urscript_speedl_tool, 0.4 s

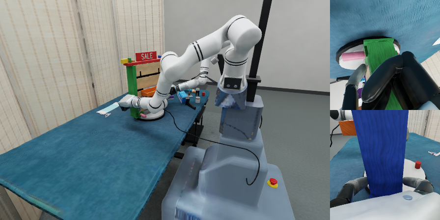R -23 399 1131, -51 25 -83, -84 5 53, 61, tips -4 85 134, -14 136 153, -15 87 76, -34 79 72, -51 80 66. L -192 401 954, 20 65 73, -85 -26 46, 73, tips 5 78 138, 19 142 151, 21 87 84, 37 78 73, 54 80 67. Camera 486, 0 40 92, 100 1 0

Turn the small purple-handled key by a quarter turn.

speedl(in_tool([0.000, 0.000, 0.000, 0.00, 0.00, 0.00]), a=5) # right
rq_move(119) # right
set_thumb([0.000, 0.000, 0.000]) # right
set_index([0.000, 0.000, 0.000]) # right
set_middle([0.000, 0.000, 0.000]) # right
set_ring([0.000, 0.000, 0.000]) # right
set_little([0.000, 0.000, 0.000]) # right
speedl(in_tool([0.000, -0.002, 0.008, 0.00, 0.01, 0.00]), a=5) # left
rq_move(110) # left
set_thumb([0.000, 0.000, 0.000]) # left
set_index([0.001, -0.006, 0.000]) # left
set_middle([0.000, 0.000, 0.000]) # left
set_ring([0.000, 0.000, 0.000]) # left
set_little([0.000, 0.000, 0.000]) # left
